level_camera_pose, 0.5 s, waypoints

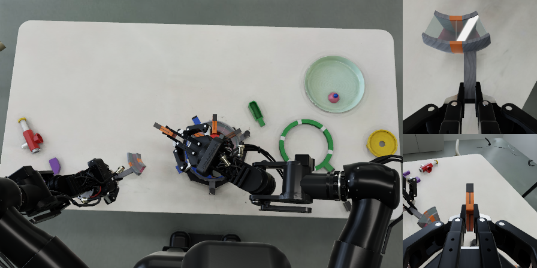R -69 1095 232, -73 46 51, 49 -17 85, 12. L -245 1287 149, 36 90 24, 44 6 -89, 15. Camera 1358, 0 98 21, 100 0 0
R483774308427546551549483585012 L439822287536590524544506411015

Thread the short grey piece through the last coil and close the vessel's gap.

R499769317432543559556479580000 L448813278536590523534510406000
